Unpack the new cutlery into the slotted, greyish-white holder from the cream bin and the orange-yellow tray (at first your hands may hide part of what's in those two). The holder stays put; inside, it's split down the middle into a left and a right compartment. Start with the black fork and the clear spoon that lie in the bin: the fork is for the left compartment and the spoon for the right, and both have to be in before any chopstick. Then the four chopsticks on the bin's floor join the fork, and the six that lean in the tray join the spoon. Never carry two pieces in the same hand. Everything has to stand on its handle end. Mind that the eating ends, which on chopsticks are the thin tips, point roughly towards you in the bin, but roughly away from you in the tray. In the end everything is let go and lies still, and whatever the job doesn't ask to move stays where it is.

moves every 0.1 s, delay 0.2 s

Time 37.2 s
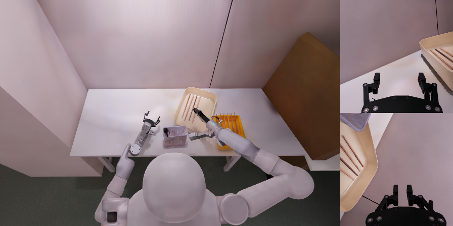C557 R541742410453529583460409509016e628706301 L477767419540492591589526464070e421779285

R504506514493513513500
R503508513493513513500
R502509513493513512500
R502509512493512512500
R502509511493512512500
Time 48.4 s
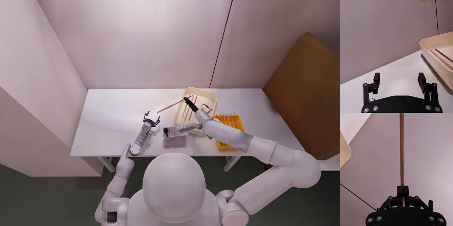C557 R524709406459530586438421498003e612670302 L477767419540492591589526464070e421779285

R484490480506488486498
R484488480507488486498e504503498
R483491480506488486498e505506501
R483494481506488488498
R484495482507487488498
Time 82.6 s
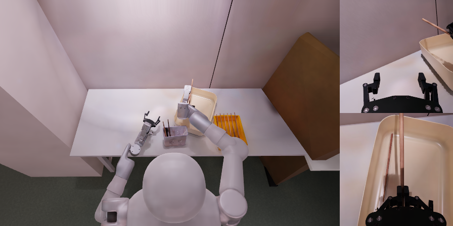C557 R536769437524572565597486480004e579724340 L477767419540492591589526464070e421779285

R511474508506488485498
R508474506506488485498
R507474505506487485498
R507474505506487486498
R507474503506488486498
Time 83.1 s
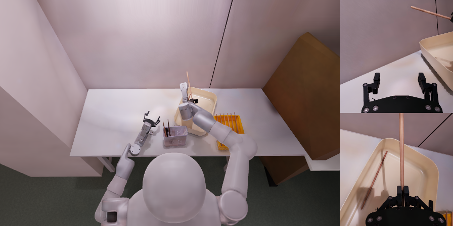C557 R541756440525559577592460501004e586715339 L477767419540492591589526464070e421779285

R507473502506488485498e514479494
R505473500505488485498e514478493
R505471499506488485498
R502472497506488485498
R502473495506488485498
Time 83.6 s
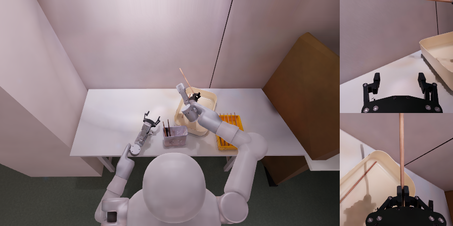C557 R543743441519545587576437516004e593706336 L477767419540492591589526464070e421779285

R501473494506488486498
R501473493505488485498
R499472491505488485498
R499471489506488485498
R498472488506488485498
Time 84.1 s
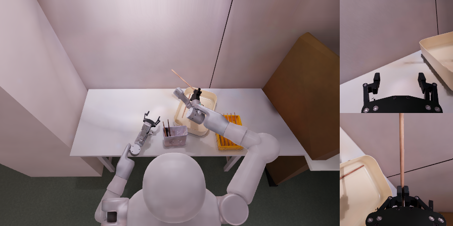C557 R543730438509534594551417525004e599695330 L477767419540492591589526464070e421779285

R497473487506488486498
R495473485506488486498
R495473484506488485498e507471478
R494473483507488485498e507472477
R494473483507488485498
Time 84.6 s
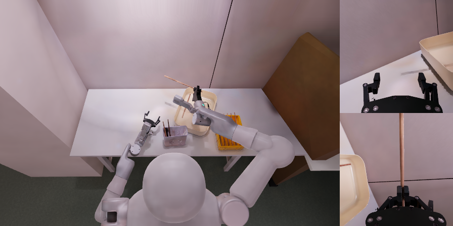C557 R540718432494525597520405525004e605683322 L477767419540492591589526464070e421779285

R493475481506488486498
R492475480506488486498
R492476479506488485498
R491477479506488485498e513495480
R491478478506488485498e516501482
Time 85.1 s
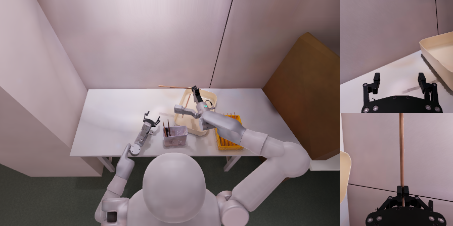C557 R535706422478519596488402517004e608672310 L477767419540492591589526464070e421779285

R490481477505488487498
R488481476506488486498
R489483476506489485498e512503485
R489485476506489485498e515509488
R488487476505488487498
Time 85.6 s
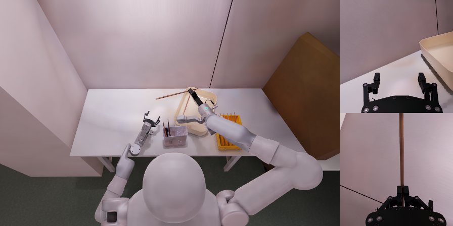C557 R529697411462520591458409502004e613669300 L477767419540492591589526464070e421779285

R486490476505488486498
R487490477506488485498e509508493
R487494477506488485498e511513497
R487497478506488487498
R485502478506488486498
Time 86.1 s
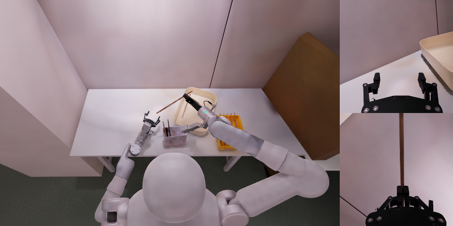C557 R521692398449525583436425483004e617672295 L477767419540492591589526464070e421779285

R485502479506489485498
R484505482507489485498e503508507
R483507483507488485498e502511511
R485512486506488487498
R486511488507489486498
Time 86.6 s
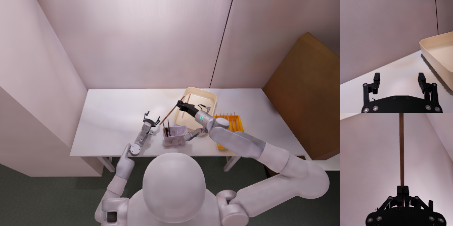C557 R513693388440531574424448461004e619673295 L477767419540492591589526464070e421779285

R491508493504494491498
R493506494504494492498e499504507
R492507493506492489498e500506509
R494507495504494492498
R495506497504494493498
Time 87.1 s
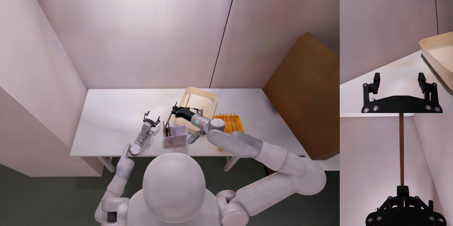C557 R507698383436538567423469444004e618674297 L477767419540492591589526464070e421779285

R494506496505493492498
R495506497505494492498
R497505498504496494498
R496505499505495492498
R495506499507493490498e496501507
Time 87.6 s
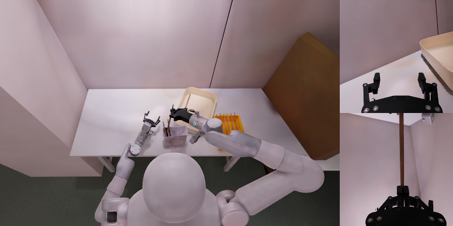C557 R505700381434541563427484434004e617674299 L477767419540492591589526464070e421779285

R495504499507494491498e497502507
R497503499503497496498
R498502500
hold
hold
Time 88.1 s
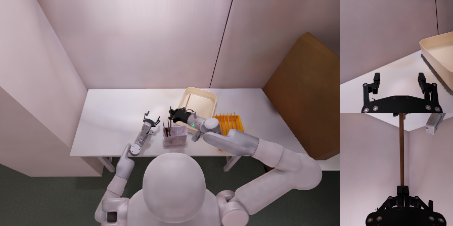C557 R503702381435544562431499428004e616674301 L477767419540492591589526464070e421779285

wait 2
R499515501499500500498
R498530502497500499498
R499538502496500498498
R499538503497500499498
R499539502496500499498
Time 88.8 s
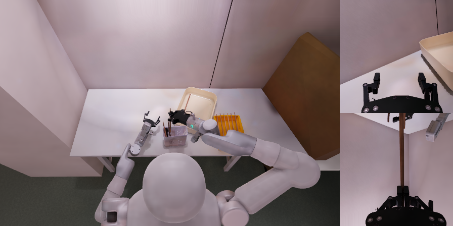C557 R502709382435545561431498427004e616676303 L477767419540492591589526464070e421779285

R499541501496500499498
R499527501e500512511
R499528501497500499498e499513511
R498532502497500499498
R499536502496500499498
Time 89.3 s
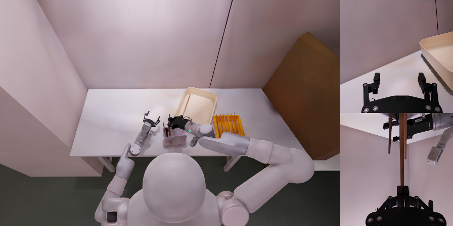C557 R502725383435548559431496428004e615680309 L477767419540492591589526464070e421779285

R500527501497500499498
R500522501
R499520501499500499498
R500520501
R500515501498500499498
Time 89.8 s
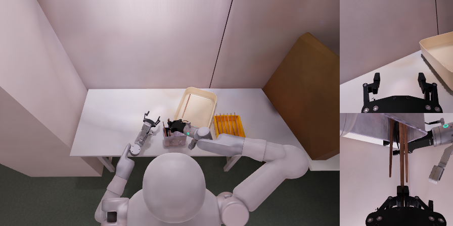C557 R501739384435551557431494427004e613684314 L477767419540492591589526464070e421779285

R501513501
R500510501e501508504
R500509500e501508504
R500508500
R501508501499501500498
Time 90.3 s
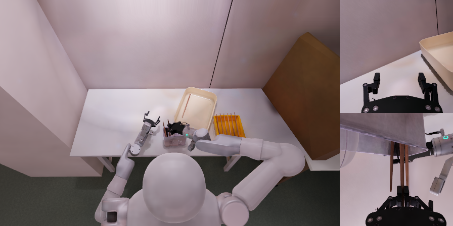C557 R501744384436553556432493427004e612686316 L477767419540492591589526464070e421779285

R501508501
R501506501
R501503501
hold
hold
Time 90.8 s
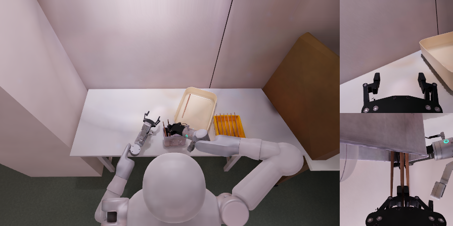C557 R501747385436553556431493428004e612687317 L477767419540492591589526464070e421779285

hold
R501500500500500500514
R501500500500500500513
R503495497500500500509
R506491495
R509484497495504506500
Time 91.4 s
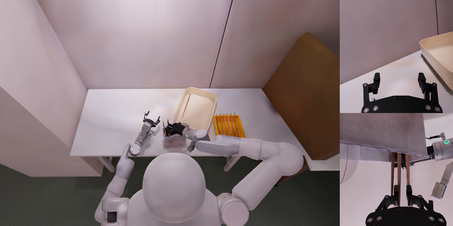C557 R501747385436553556431493428015e613687316 L477767419540492591589526464070e421779285

R510480499490508512500
R510479505490510513500
R509480510490511513500
R509482514491511513500
R509484517492512513500
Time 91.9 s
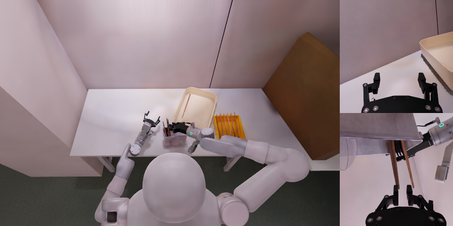C557 R505740384435551556426472439015e618689312 L477767419540492591589526464070e421779285

R510488518491512513500
R509490518492512513500
R509491518492513513500
R509493517492513513500e503512502
R509494519492513513500e502513503
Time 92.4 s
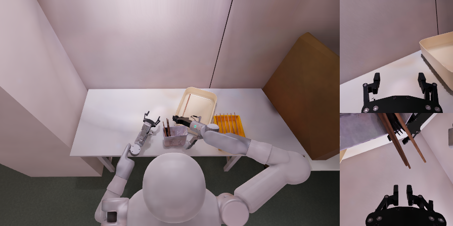C557 R510733393436544563425446462015e620692310 L477767419540492591589526464070e421779285

R508497518492513514500
R508498518493513513500
R507500517492512513500
R506501517492512513500
R506502517493513513500
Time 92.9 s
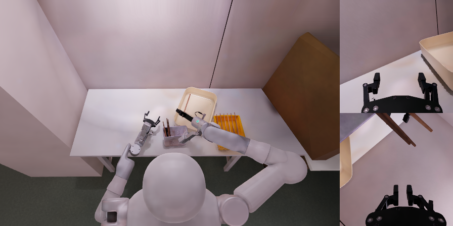C557 R515731403443538573435425488015e620697312 L477767419540492591589526464070e421779285

R506503517493513513500
R505504516492512513500
R505504516492512512500
R505505516493513512500
R504506516493513513500
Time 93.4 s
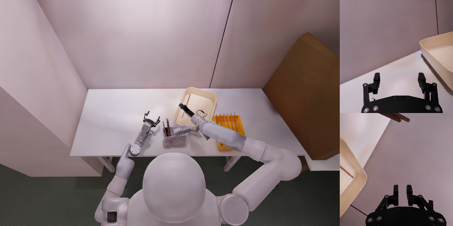C557 R520733412453535581455411513015e617700316 L477767419540492591589526464070e421779285

R504508515493513513500
R504509515493513513500
R503510514493512513500
R503511514493513513500
R504512513492513513500
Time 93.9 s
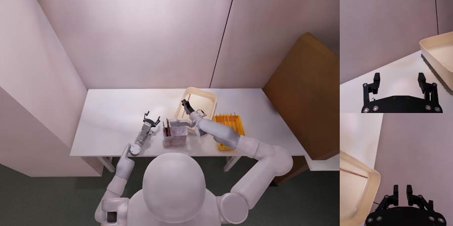C557 R523736420466536587483407532015e613706322 L477767419540492591589526464070e421779285

R503513512492512512500
R504513513493513512500
R502515512493513513500e485526510
R502516511492513513500
R502518511492514513500
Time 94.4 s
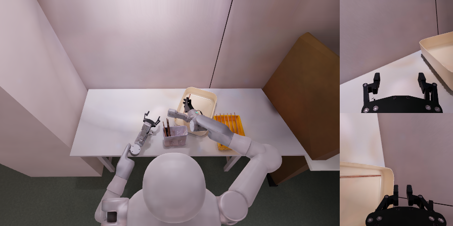C557 R526742427479540589514411543015e607715327 L477767419540492591589526464070e421779285

R502517511493514513500
R501520509492513513500
R502520509492513513500
R501520508492513513500
R501520507492513513500
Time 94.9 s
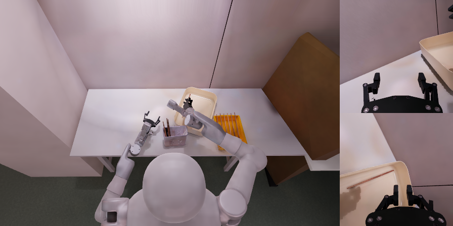C557 R529751433491548587545424546015e598728331 L477767419540492591589526464070e421779285

R500521506492514513500
R500521506492514513500
R501518506493514512500
R501518505493514513500
R500520504493514513500
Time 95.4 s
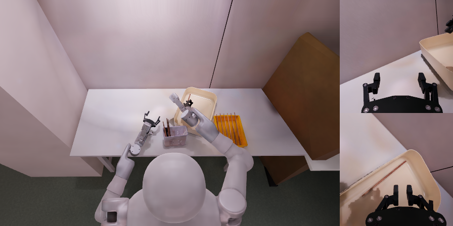C557 R530761437501558582573444539015e588738333 L477767419540492591589526464070e421779285

R500520503493514512500
R499520502492513513500
R498520501492514513500e481506501
R499519501492515513500e483502502
R500515502493514512500
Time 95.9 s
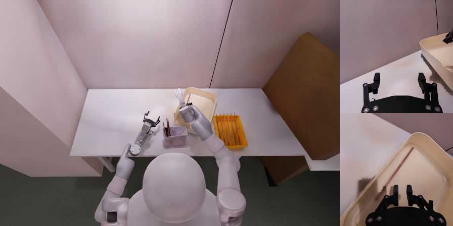C557 R531771438506568573591467523015e576746333 L477767419540492591589526464070e421779285

R499514501494514512500
R498517499493514512500
R497517499492514513500e490494504
R498514500493514512500e495491505
R503504502497509505500
